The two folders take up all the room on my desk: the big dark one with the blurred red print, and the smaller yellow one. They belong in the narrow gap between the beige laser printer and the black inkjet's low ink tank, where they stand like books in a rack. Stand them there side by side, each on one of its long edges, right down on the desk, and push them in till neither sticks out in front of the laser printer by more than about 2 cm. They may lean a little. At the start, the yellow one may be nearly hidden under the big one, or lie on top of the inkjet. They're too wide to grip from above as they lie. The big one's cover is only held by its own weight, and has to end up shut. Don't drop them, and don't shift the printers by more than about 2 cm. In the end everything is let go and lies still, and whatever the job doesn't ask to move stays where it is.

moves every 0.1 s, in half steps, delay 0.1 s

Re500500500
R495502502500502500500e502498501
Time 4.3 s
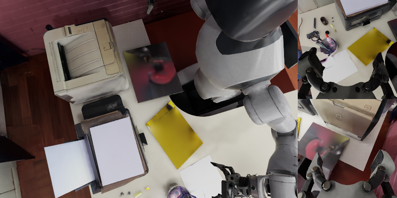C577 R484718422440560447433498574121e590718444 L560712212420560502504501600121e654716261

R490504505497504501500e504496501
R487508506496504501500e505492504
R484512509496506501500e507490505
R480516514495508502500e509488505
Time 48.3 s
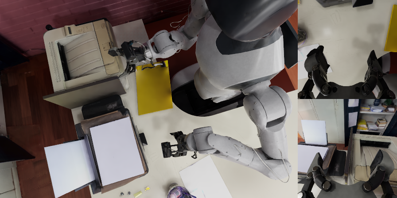C577 R457692330408509462462497592119e551744394 L530755247461592492481501598097e629710229

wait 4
R499502502e504500501
R499504504499502502500e510502502
R497508509e520504503
R495516515499504504500e530504505
R493522519498504506500e542504509
R494530523501506504500e550504510
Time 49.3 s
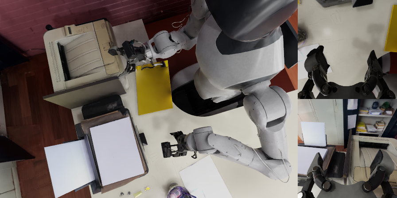C577 R457692331407504464463496593119e555744395 L530755247461592492481501598097e629710229

R494536528501506504500e556502510
R497540531502506507500e564500513
R502548537502508507500e572496513
R505552538504508508500e578492514
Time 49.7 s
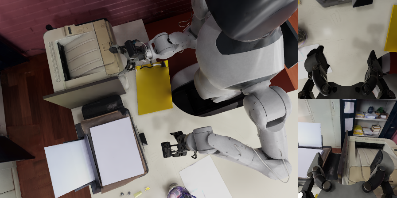C577 R456697337406498467467493594119e566745397 L530755247461592492481501598097e629710229

R511556540506506506500e582488515
R517560542506504506500e586482516
R524560545507504509500e590476516
R532564546510504508500e592468516
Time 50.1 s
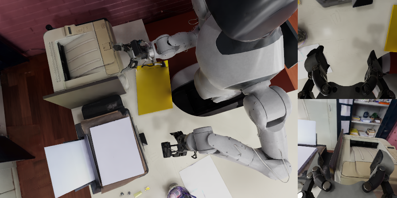C577 R459705344405490470471488595119e581742400 L530755247461592492481501598097e629710229

R541566545510502508500e592462516
R550566544510500508500e592454516
R559566543511498506500e590446516
R568564542511496506500e588440515
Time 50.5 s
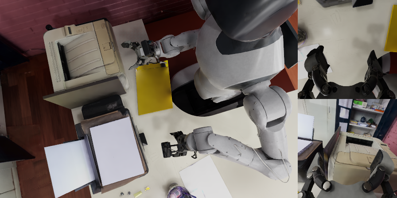C577 R468714351407483468472479594119e598734403 L530755247461592492481501598097e629710229

R575562540512494507500e583434513
R581560540513492505500e579428512
R588554539512492502500e572422512
R593546536510490502500e567418509
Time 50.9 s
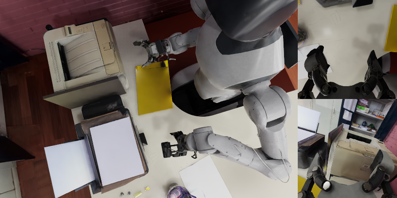C577 R483723358410479461468470590119e614722406 L530755247461592492481501598097e629710229

R597540533508488501500e559416507
R598536534509486499500e552416504
R601530533507486498500e546414502
R598522534507486498500e539416499
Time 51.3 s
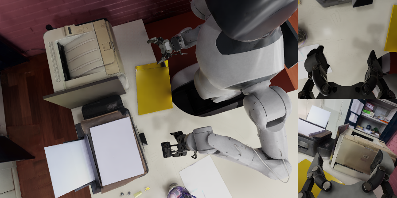C577 R503727363416477451460465585119e625706407 L530755247461592492481501598097e629710229

R595514531506486496500e532418499
R592508529504488495500e527420497
R586502527502488494500e521426495
R580500527502488494500e515434495
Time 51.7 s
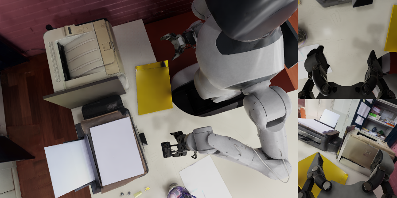C577 R521728368421478442452464580119e631691407 L530755247461592492481501598097e629710229

R571496526501490496500e512440496
R562494523501492496500e508448495
R551494519500492494500e506454496
R541494515500494494500e504462495
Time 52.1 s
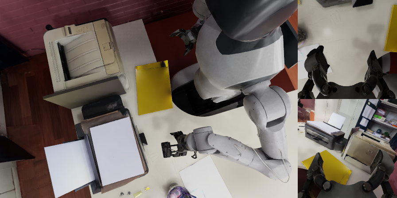C577 R534726372426479436445465576119e633680406 L530755247461592492481501598097e629710229

R530496511e501472496
R518498509e501484498
R509502505e501494498
R503502503
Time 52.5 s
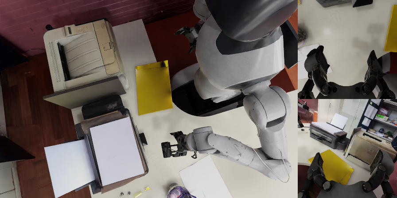C577 R539724373427480435443466574119e633675406 L530755247461592492481501598097e629710229

R503502503
R503502503
R501502503
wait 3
R502508501502498501500e499508504
R504524499509498505500e497520508
R505546498517498512500e496538511
R505568498524496517500e493558512
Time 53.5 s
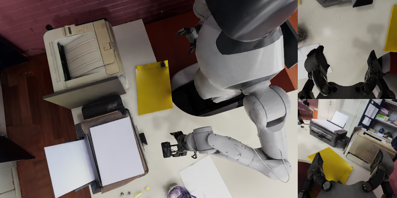C577 R540728374427482434443461572119e633678406 L530755247461592492481501598097e629710229

R505586498530494522500e489572513
R501600496537494526500e483584513
R498612495540494531500e474592512
R492618493541492534500e464600510
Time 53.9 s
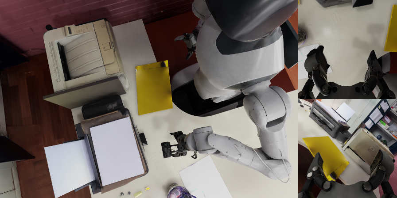C577 R542747373432488427450436557119e630691408 L530755247461592492481501598097e629710229

R484622492540488536500e456604510
R477618492539486538500e446602508
R471614492539486540500e440598506
R467606490537486539500e435590502
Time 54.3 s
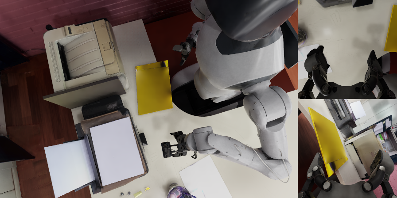C577 R541771371441495419466411530119e622710410 L530755247461592492481501598097e629710229

R463596491533486538500e434582499
R463582491528486534500e434570499
R465570491523486530500e437560498
R469554493519488524500e446546497
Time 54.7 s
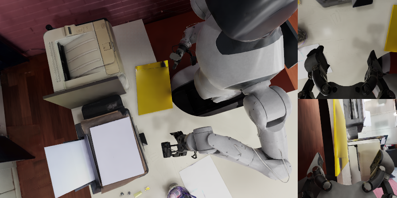C577 R536790369451501413489401506119e610725410 L530755247461592492481501598097e629710229

R472538494513492517500e458534498
R480522497507496511500e473520499
R489508500502498505500e487510502
R496502501
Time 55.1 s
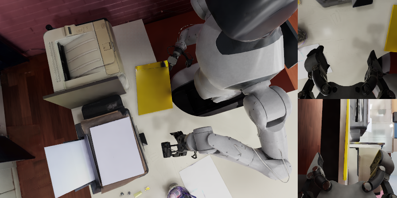C577 R532797368455503411499400497119e603731409 L530755247461592492481501598097e629710229

hold
R496498501
R496498501
R496498501
R496498501
hold
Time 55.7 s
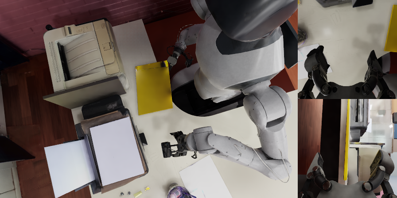C577 R532797368455503411499400497119e603731409 L530755247461592492481501598097e629710229

hold
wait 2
R497502497500500500460
R494502494499500502460
R492502493497500501460e490500526
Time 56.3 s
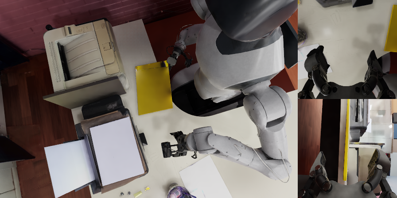C577 R531797368455503411500400497099e602731410 L530755247461592492481501598097e629710229

R495504492498500499460e490498533
R503506492498496499460
R505506493498498499473
R498504493498500499489
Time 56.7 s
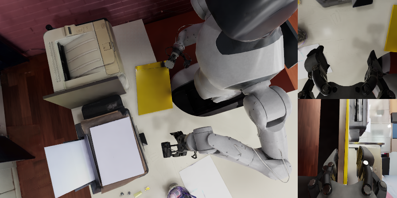C577 R529797367455501411501400499043e600731413 L530755247461592492481501598097e629710229

R496504492e493500514
R496504492e491500518
R500504494
R502504494498498499500
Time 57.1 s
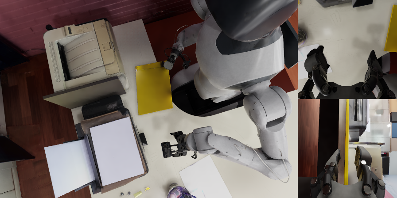C577 R528797366455500411501400499036e599732415 L530755247461592492481501598097e629710229

R498504493
R496504492
R498504493
R501504496
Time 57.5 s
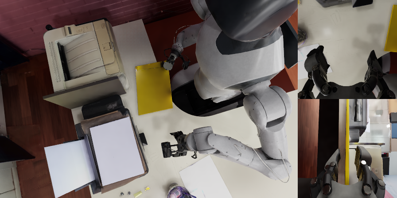C577 R527798365455499411501400500036e598732415 L530755247461592492481501598097e629710229

hold
R503502499500500500463
R503502497500500500463
R503502497500500500476
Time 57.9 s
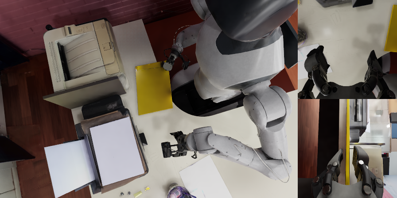C577 R527798365455499411502400500016e598733415 L530755247461592492481501598097e629710229

R501500498500500500492
R501500498500500500492
R501500498500500500492
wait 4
R502484505497502497492
R504468512493504495492
R508432524488504493492
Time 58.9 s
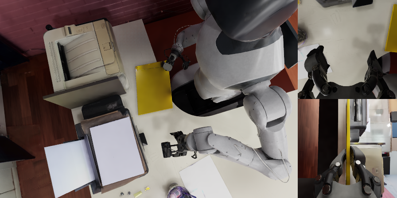C577 R527796365454499411500400502008e600731416 L530755247461592492481501598097e629710229

R512406532483504489492
R516388531480504491492
R519382528480502491492
R520378522477500492492e541428551
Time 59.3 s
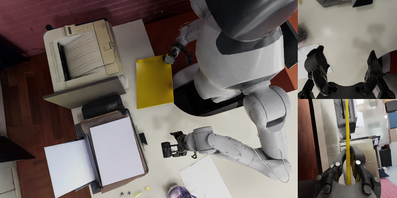C577 R529777370451490413492402515008e608722421 L530755247461592492481501598097e629710229

R519378518477498492492e533424557
R517384511477494487492
R510386508475492487492
R495400509475494482492
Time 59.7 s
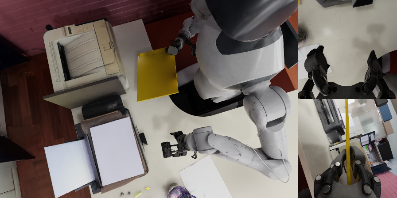C577 R531754373450479416484407532008e615709429 L530755247461592492481501598097e629710229

R481412510474494478492e492450552
R474422507475492474492e484454556
R479426499476488472492
R482430496477486475492
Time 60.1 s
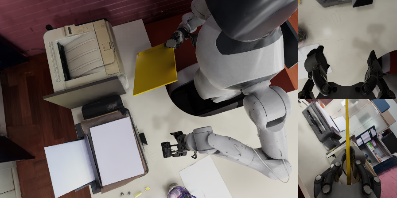C577 R527735375449472419463421550008e614699438 L530755247461592492481501598097e629710229

R486432493477486475492
R488436487478484473492
R491438484478482473492
R478446485480484473492
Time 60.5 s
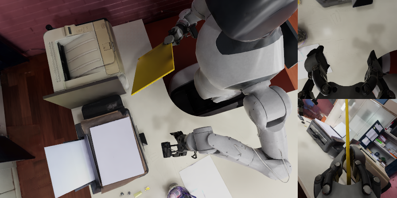C577 R524725373451469418446438556008e612694443 L530755247461592492481501598097e629710229

R462456488481488472492
R463468491485492477492e487512506
R471478492488494485492e494518500
R470482495491498490492
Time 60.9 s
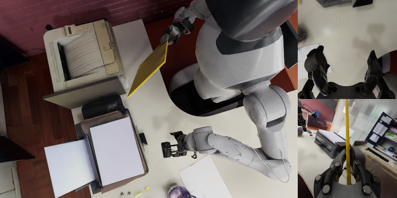C577 R518718371451469418431457558008e609693447 L530755247461592492481501598097e629710229

R470482495491498488492
R478484496493496491492
R482482491493492491492
R480482484490490486492
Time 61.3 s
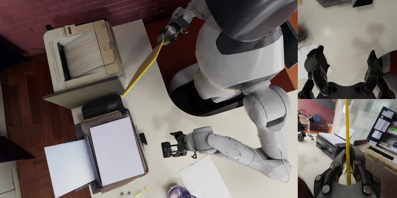C577 R513717370449469419426467559008e607696448 L530755247461592492481501598097e629710229

R479478482490488486492
R484480486493490491492
R484482486494492494492
R481484482494494494492
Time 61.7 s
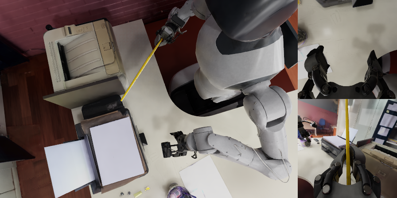C577 R509714367452470418419479555008e603698450 L530755247461592492481501598097e629710229

R480482480494494494492
R480480480493494491492
R481482482494494494492
R481484482496496494492
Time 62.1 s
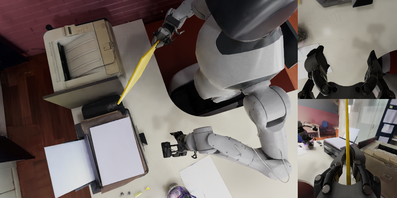C577 R505713364452471417416486553008e599701451 L530755247461592492481501598097e629710229

R479486482496498494492
R479484482494500494492
R477484481496500494492
R477484481496500494492
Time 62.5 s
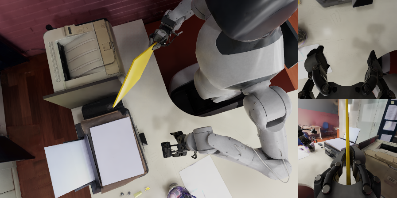C577 R500711360451472418415493553008e595704452 L530755247461592492481501598097e629710229

R477484481496498494492
R477486481496498494492
R484486486
R485488484497500497492
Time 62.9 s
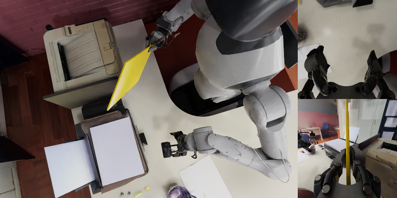C577 R496710357450473418415498553008e591708452 L530755247461592492481501598097e629710229

R482490481496500494492
R480488478496500492492
R480488478498500493492
R480486478498500493492
